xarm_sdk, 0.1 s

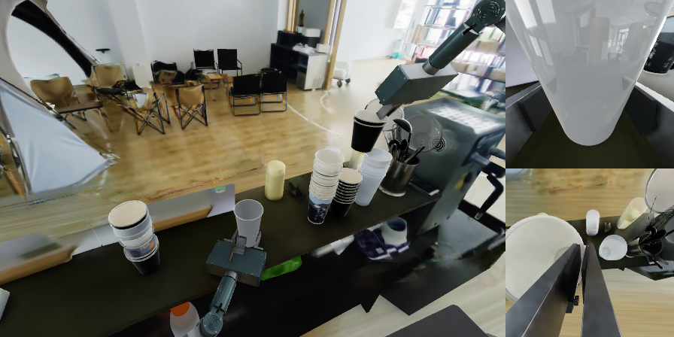R 577 -576 397, 51 -1 -86, -1 -100 0, 5. L 585 -181 35, 81 -58 -7, -58 -81 0, 62. Base. Head -20 35. Camera 99 -19 654, 77 -28 -58, -33 -94 1
right.set_servo_cartesian([576.7, -575.6, 397.4, 179.8, -30.7, -0.2])
right.set_gripper_position(57)
left.set_servo_cartesian([584.9, -181.1, 35.1, -179.1, -85.8, -36.4])
left.set_gripper_position(661)
base.move(0.0, 0.0, 0.0)
head.move(-20.1, 35.4)

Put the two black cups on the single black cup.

right.set_servo_cartesian([580.5, -573.4, 392.6, 180.0, -30.9, 0.1])
right.set_gripper_position(26)
left.set_servo_cartesian([585.0, -181.0, 35.1, -179.1, -85.8, -36.4])
left.set_gripper_position(632)
